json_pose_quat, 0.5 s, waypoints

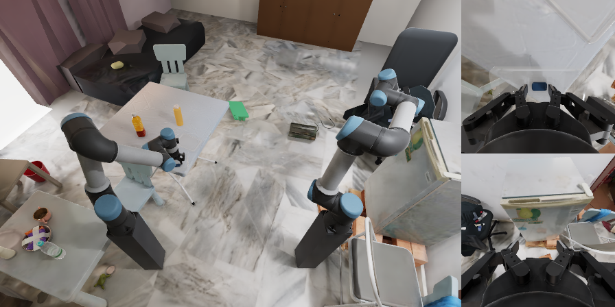R 474 -955 1107, -20 -54 -82, -94 34 0, 85. L 389 345 783, -1 0 -100, 19 -98 0, 48. Camera -540 0 2066, 62 -1 -79, -1 -100 0
{"right": {"position": [0.474, -0.955, 1.107], "rotation": [0.249, 0.546, -0.781, 0.174], "gripper": 0.085}, "left": {"position": [0.389, 0.345, 0.783], "rotation": [0.000, 0.995, 0.096, -0.004], "gripper": 0.048}}

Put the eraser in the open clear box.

{"left": {"position": [0.389, 0.345, 0.891], "rotation": [-0.001, 0.995, 0.097, 0.000], "gripper": 0.058}}
